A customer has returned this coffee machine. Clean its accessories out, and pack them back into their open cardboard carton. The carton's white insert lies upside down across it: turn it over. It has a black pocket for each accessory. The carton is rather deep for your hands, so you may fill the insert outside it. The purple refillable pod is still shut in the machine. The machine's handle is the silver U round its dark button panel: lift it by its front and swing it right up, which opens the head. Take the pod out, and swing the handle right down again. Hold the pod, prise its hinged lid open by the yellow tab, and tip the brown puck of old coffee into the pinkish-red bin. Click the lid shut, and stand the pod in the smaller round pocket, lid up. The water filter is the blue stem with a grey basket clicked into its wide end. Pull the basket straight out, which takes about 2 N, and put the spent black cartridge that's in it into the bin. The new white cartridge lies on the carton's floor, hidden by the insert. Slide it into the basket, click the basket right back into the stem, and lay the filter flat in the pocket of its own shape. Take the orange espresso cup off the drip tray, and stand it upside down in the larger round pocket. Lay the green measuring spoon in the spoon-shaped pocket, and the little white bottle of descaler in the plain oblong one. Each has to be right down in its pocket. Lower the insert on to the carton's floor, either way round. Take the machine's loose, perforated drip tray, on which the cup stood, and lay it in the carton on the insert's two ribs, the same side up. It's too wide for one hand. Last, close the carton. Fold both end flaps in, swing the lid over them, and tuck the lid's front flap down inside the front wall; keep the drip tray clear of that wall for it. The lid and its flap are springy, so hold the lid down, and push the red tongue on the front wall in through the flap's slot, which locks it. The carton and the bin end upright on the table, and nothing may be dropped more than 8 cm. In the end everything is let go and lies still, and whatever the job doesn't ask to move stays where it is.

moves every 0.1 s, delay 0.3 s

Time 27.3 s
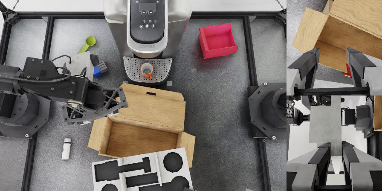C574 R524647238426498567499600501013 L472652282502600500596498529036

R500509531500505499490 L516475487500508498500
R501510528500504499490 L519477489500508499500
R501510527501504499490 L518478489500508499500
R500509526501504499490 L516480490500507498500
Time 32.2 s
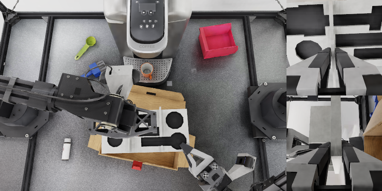C574 R525655263435499576500600501013 L489648271503600499600497504004

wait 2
R500499500500500501528
R500499499500500501528
R500500500500500500521
R501502500
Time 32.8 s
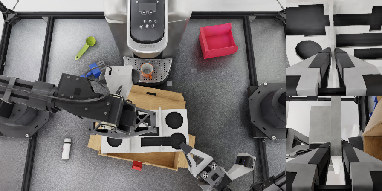C574 R525655263435499576499600501019 L488649271502600499600498505004

R500502500
hold
hold
hold
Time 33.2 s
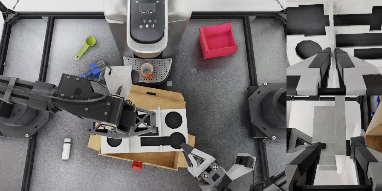C574 R525655263435499576499600501040 L488649271502600499600498505004

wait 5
R507501492
R514501484
R524502481497499501515 L499502500500504501496
R530502482494497502515 L498504501500507501496
R526505503490496502521 L498506501501511501496
R521504524486497503514 L496509502501512501496
